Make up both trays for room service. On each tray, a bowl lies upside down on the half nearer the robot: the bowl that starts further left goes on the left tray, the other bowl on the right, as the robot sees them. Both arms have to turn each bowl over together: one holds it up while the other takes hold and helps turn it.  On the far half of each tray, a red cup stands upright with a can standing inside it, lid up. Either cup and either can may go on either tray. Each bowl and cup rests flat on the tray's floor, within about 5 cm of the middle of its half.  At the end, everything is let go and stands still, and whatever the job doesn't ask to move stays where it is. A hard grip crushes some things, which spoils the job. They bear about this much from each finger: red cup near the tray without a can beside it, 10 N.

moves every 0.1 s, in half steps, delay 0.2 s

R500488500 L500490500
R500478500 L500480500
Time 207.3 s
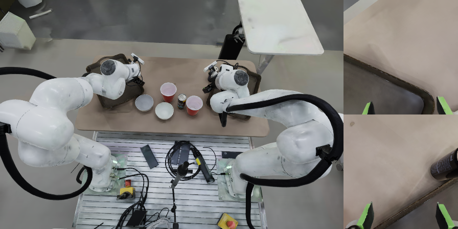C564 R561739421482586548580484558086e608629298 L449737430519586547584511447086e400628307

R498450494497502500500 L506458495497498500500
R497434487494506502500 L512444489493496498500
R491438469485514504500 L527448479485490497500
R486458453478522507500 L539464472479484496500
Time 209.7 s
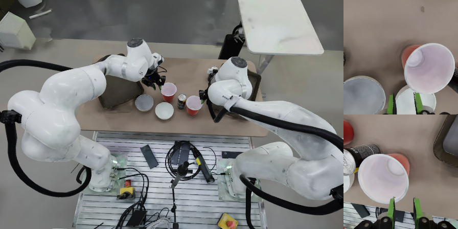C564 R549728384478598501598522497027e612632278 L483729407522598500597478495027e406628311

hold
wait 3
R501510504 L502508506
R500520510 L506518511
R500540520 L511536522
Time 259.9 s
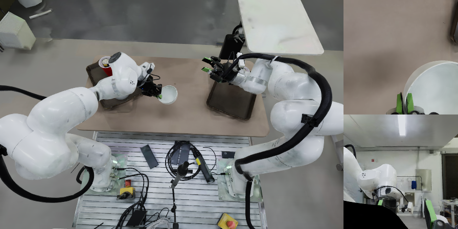C564 R540676409409458504504500600057e609630316 L486725390550586498586450496005e402630292

L527450522497502470495
L520456523498502474495
L519462521499500476495
L528448524500500470495
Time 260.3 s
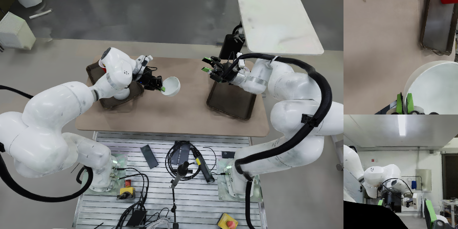C564 R540676409409458504504500600057e609630316 L492714396569572497572431497005e400630295

L519456521499500476495
R497500500 L516460521497502477495
R493500500 L525446523500502470495
R493500500 L520456523501500474495
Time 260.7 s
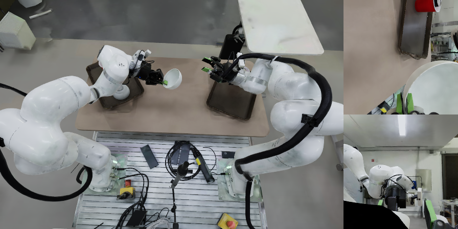C564 R540676409409458504504500600057e609630316 L496705400581559497559419498005e399629298

R474500502 L519462521499500476495
R461500502 L523454520499500473495
R458500502 L518456524499502476495
R467502503 L515470519498502481495
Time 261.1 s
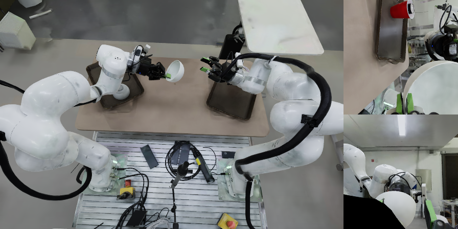C564 R536676409410458504504500600057e608630316 L500695404591542497542409498005e399629302

R474502505 L514470515499500483495
R470502503 L510474513499500486495
R475500504 L507480510499500488495
R482500503 L506486511500500490495
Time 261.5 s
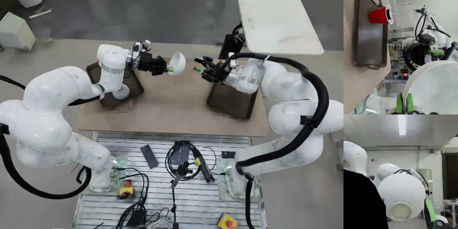C564 R529676409409458504504500600057e607630316 L503687408596529496529404499005e400628306

R488502501 L505492506501500494495
R488502501 L505490504501500494495
R487502503 L505488506501500494495
R485502504 L505490506500500493495
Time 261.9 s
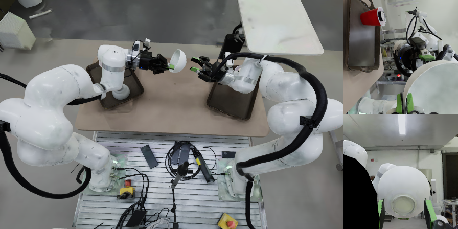C564 R525676409409458504504500600057e606630316 L505685409597523496523403499005e400628308

R485502504 L503492508500502493495
R492502503 L502494506
hold
hold
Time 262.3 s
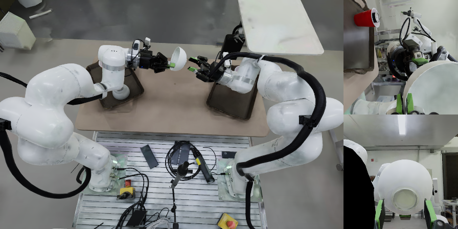C564 R523676410409458504504501600057e606630317 L505683410598519496519402499005e400628309

hold
hold
hold
hold
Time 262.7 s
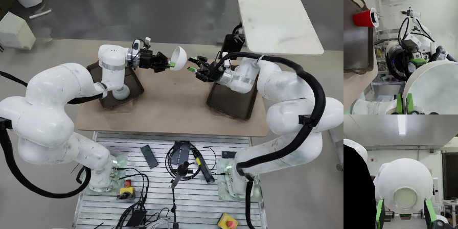C564 R523676410409458504504500600057e606630317 L505682410598519496519402499005e400628309

hold
R490496500
R481492502
R477490503
R480492503
R486494501
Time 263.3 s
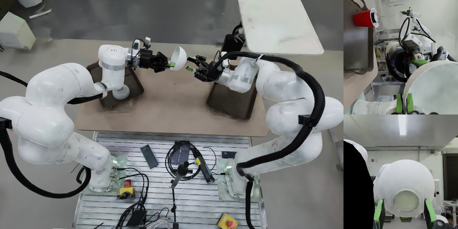C564 R520675410410457504504500600057e605630317 L505682410598519496518402499005e400628309

R486494501
R491496502500500500460
R496496501500500500460
R500500500499500498460
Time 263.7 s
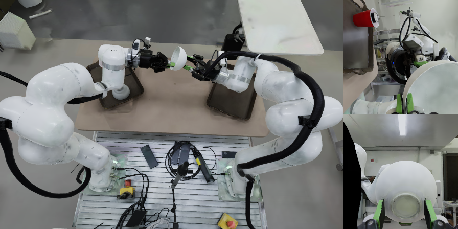C564 R517674410410457504504500600055e605630317 L505682410598519496518402499005e400628310

R499500498499500498460
R498500497499500498460
R499500498500500497460 L502502499
R500498497500500490460 L506504498500500493495
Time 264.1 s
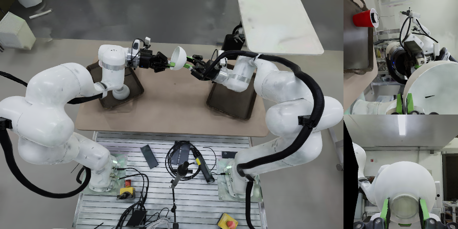C564 R517674411410457504505500600042e605630317 L505682410598518496518402499005e400628310

R504498499499500483490 L512506499498500484495
R509496498499500473490 L522508499499500473495
R512494499499500468490 L527508499499500468495
R514494499499498466490 L529508498499500466495
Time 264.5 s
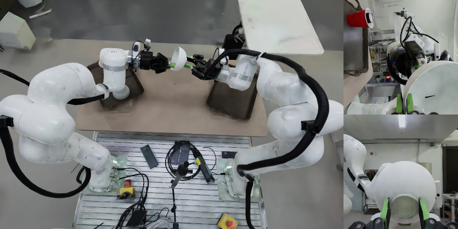C564 R518674410406466504505500600042e606629312 L507683410599510496510401500005e401628312

R513494497499500466490 L527506499499500466495
R512496499499500468490 L527508499499500468495
R512496499498500471490 L524506499498500471495
R507494500498498481490 L516504501500498480495
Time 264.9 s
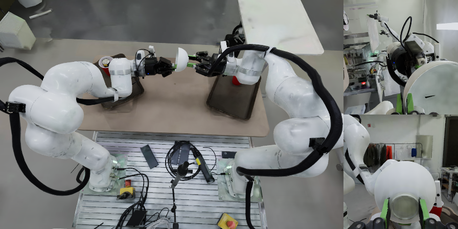C564 R521673410401490505505500600042e607629302 L513685410599486496486401501005e406629321

R506496501499498486490 L513502500499498486495
R506496501500500487490 L512502499500500487495
R507494500501500484490 L514502499501500484495
R507496500498502484490 L514502499499500483495
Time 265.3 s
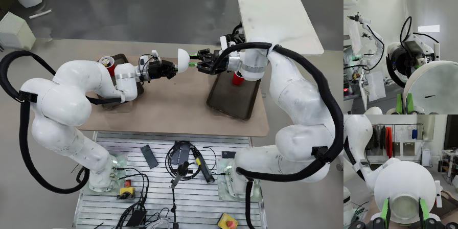C564 R523672410400505504504500600042e607629297 L516685410596471496471404501005e410631328

R507496500497500487490 L513502500499500486495
R506496501499500488490 L511502502499500488495
R504494502501500494490 L507500502
R502496499
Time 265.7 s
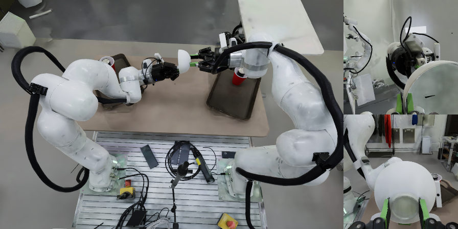C564 R524672410401516504504500600042e607629294 L519685410592461496461408502005e414633334

hold
hold
R497498500500500500514
R496500501500500500509
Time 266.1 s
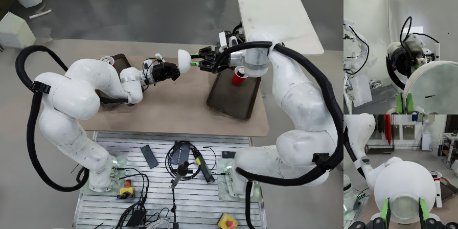C564 R524672410402518504504500600042e607629293 L520685410591459496459409502005e415633335

R493500500500500500509
R494504502
R494506502
R491508502
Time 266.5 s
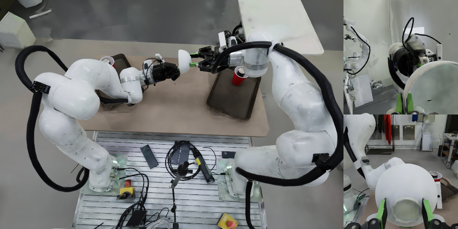C564 R523672410402518504504500600051e607629293 L520686410591460497460408502005e414633335

R493508500
R493508500
R493508500500500500460
R493508500500500500460
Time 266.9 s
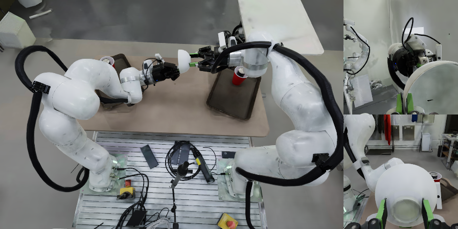C564 R523672410402517504504500600051e607629293 L519686410591459497459409502005e414633335

R494508499499498498460
R493510498499498498460 L506498498
R493508498499498498460 L506498498
R493508498499498498460 L506498498
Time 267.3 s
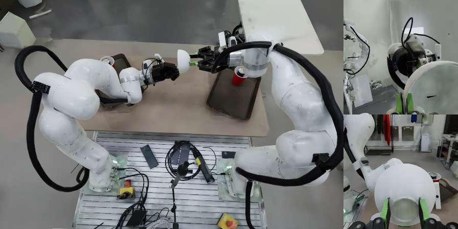C564 R523672410402517505505499600042e607629293 L519686410591459497459409502005e414633335

R493508498 L506496498
R493508498 L506496498
R493508498 L506496498
R493510498 L506498498
R493510498 L506498498
R493510498 L506498498
R493508498 L506496498
R493508498 L506496498
R493508498 L506496498
R493508498 L506496498
R493508498 L506496498
R493508498 L506498498
R493508498 L506498498
R493508498 L506498498
R496512498499498498514 L506496498
R498514497499498498508 L506496498
R499516498499498498460 L506496498
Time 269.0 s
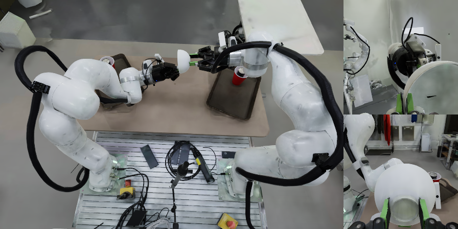C564 R523672410402517505505499600042e607629293 L519686410591459497459409502005e414633335

R502514499500500500460
R500510500500500500460
R496510498499500498460
R496510498499500498460
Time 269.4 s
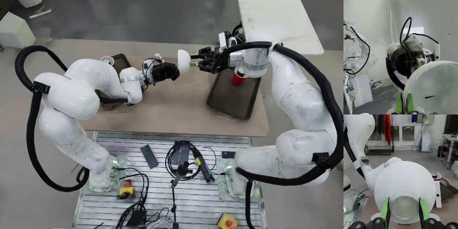C564 R524672410401517504504500600042e607629294 L519686410591459497460409502005e414633335

R496510498499500498460
R494510499
R494510499
R494510499
R494510499
R494510499
R494510499
R494510499
R494510499
R494510499 L500498500502500499525
R494510499 L500498500502500499525
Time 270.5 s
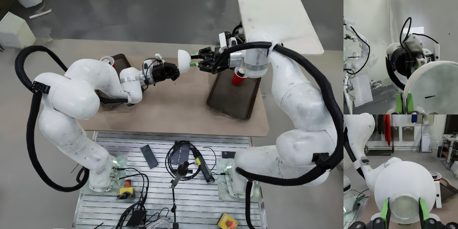C564 R524673410401516505505500600042e607629294 L519686410591459497460409502005e414633335

R496510501 L500500500500500500524
R501504504 L492506503498498501516
R506498501 L487508503500498500507
R506498501 L486506501
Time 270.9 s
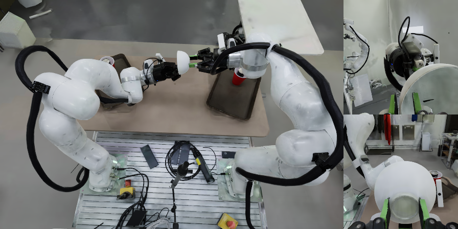C564 R523674410402517504504500600042e607629294 L520685409591459496459409502023e415633335

R527494499500500497490 L466516501
R546488498499502496490 L447522500
R561504494492508489490 L430520501
R560526492485514481490 L432512499
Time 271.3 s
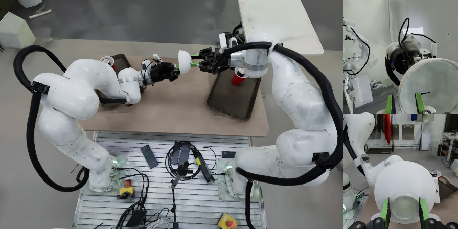C564 R526673410402518505505500600042e607629293 L515687410591459497459409502030e413633335

R551544491483518475490 L432500499
R548546494483520475490 L432494499
R548552494482520473490 L432490499
R549554495482520473490 L432488499
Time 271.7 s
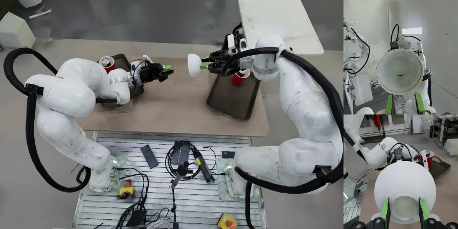C564 R539679410406533513516509598042e608630285 L501689411591459497459409501030e409632334

R549550495482520473490 L434488500
R548548494483520475490 L436490498
R548550494482520473490 L458494497
R549552495482520473490 L476498498
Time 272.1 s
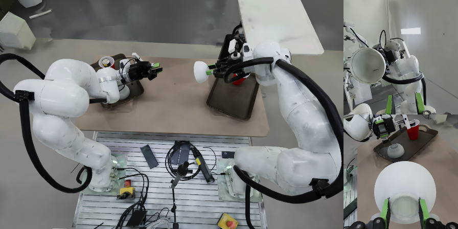C564 R548688409415550520531516594042e606632279 L488686411591459497459409501030e405631331

R549550495482520473490 L494500499
R549550495482520473490
R551550494482520473490
R549550495482520473490
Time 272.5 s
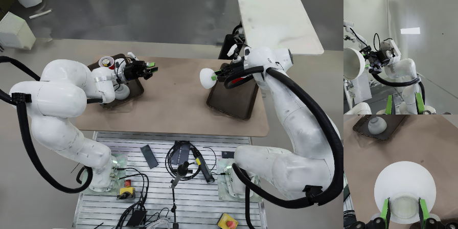C564 R559700408432569523550521584042e602633275 L482685411591459497459409501030e403631330

R552550496482520473490
R549548495482520473490
R550548497482522473490
R550550497482522473490
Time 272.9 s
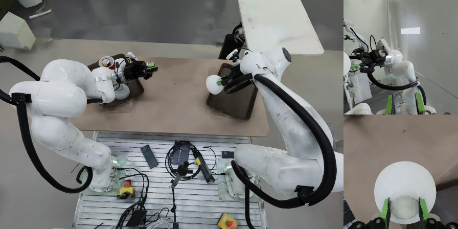C564 R570711407450584522566520573042e598634275 L482685411591459497459409501030e403631330

R550550497482520473490
R550550497482518473490
R552550498485520474490
R550550500483520475490
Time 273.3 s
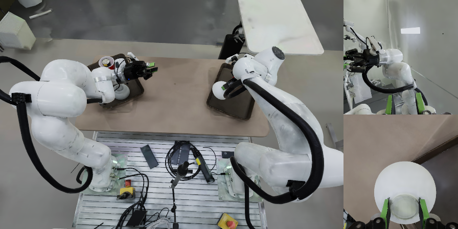C564 R581722405470594515579515559042e594633279 L482685411591459497459409502030e403631330

R546552498485518477490
R542554498485516477490
R536556501488514481490
R526554501492510486490
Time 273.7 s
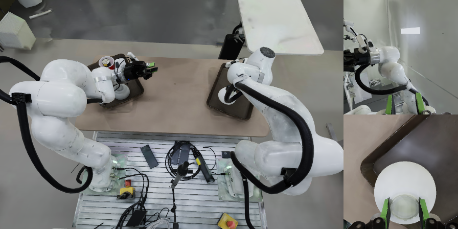C564 R591733404489599506588507546042e591632286 L482685411591459497459409502030e403631330

R517538502497506492490
R510532500498504494490
R506528501
R506530501499502496490
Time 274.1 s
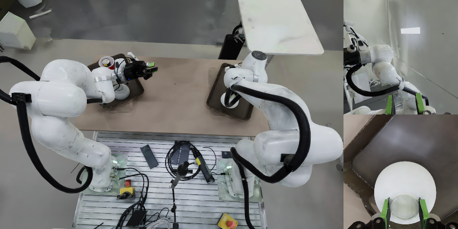C564 R595742404498600501592502540042e592631293 L482685411591459497459409502030e403631330

R507524502
R506518501
R504514502
R504514502
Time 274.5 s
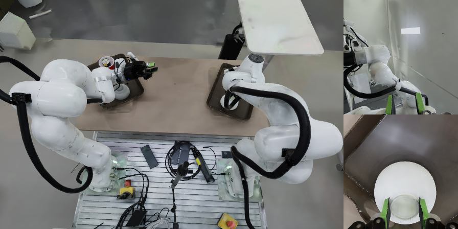C564 R596747404499600501592500539042e592630296 L482685411591459497459409502030e403631330

R501512502499502498490
R503514500
R503516500
R503510500
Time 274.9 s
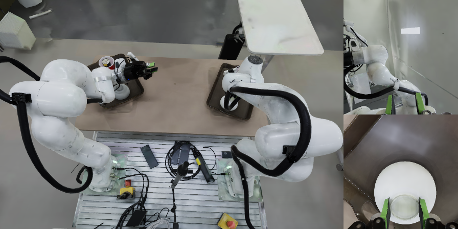C564 R596750404500600500592500539042e593630298 L482685411591459497459409502030e403631330

R501504502
hold
hold
hold
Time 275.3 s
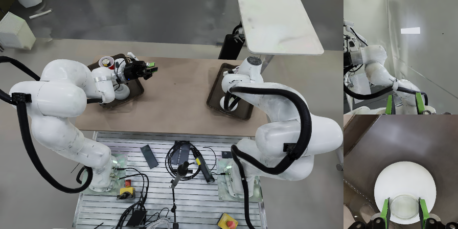C564 R596752404500600500592500539042e594630299 L482685411591459497459409502030e403631330

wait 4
R500502500500500500517
R500502500500500500517
R500502500500500500517
R500502500500500500511
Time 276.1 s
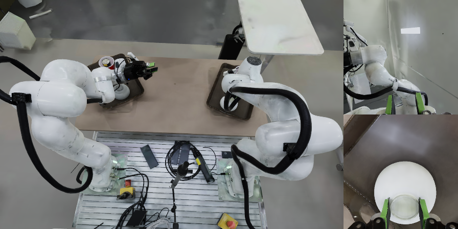C564 R596752404500600500592500539045e594630299 L482685411591459497459409502030e403631330

R500492500
R502482499
R500454497
R499436496
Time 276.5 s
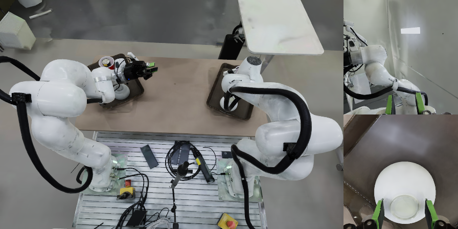C564 R596751405500600500592500539059e593630299 L482685411591459497459409502030e403631330

R496414495
R498408497
R498414497
R498428497
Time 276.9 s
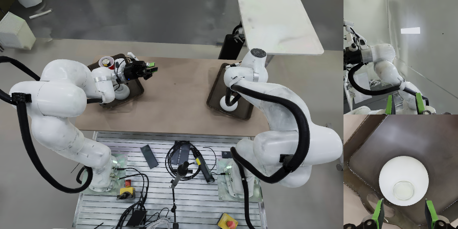C564 R597740405501600501592499538059e591631292 L482685411591459497459409502030e403631330

R499458496
R499472496
R499490496
R499494496
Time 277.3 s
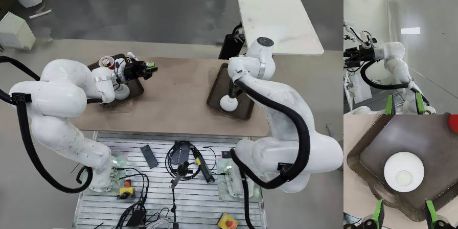C564 R596724405500600500592500538059e590632287 L482685411591459497459409502030e403631330

hold
hold
hold
hold
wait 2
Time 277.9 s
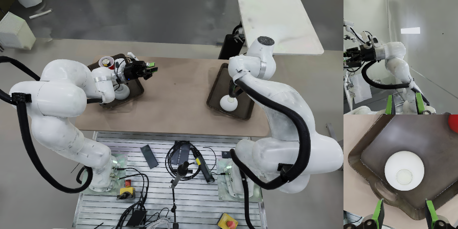C564 R596723404500600500592500538059e590632287 L482685411591459497459409502030e403631330

hold
hold
hold
hold
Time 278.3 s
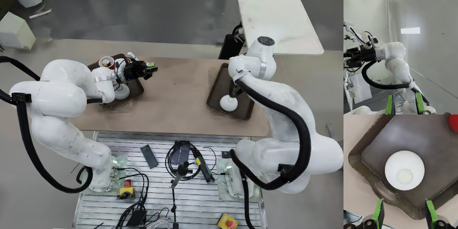C564 R596723404500600500592500539059e590632286 L482685411591459497459409502030e403631330

hold
hold
hold
hold
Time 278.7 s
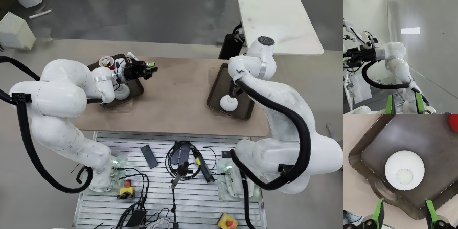C564 R596723404500600500592500539059e590632286 L482685411591459497459409502030e403631330

hold
hold
hold
hold
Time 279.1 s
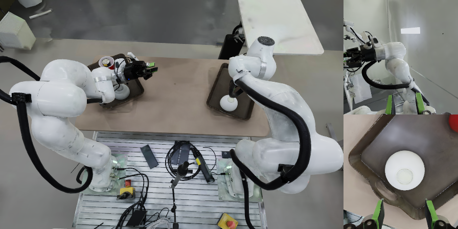C564 R596723404500600500592500539059e590632286 L482685411591459497459409502030e403631330

done
